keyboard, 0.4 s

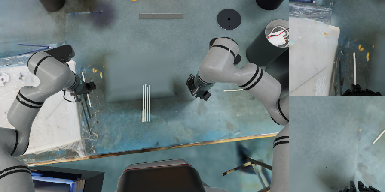R 139 790 203, -1 100 0, 73 1 -68, 13. L -256 787 215, -3 99 10, 96 0 29, 3. Camera 840, -5 97 24, 100 6 0

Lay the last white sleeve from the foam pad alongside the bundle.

R> d52 f4 w8 e13 z2 L> d57 f5 s14 e5 x3
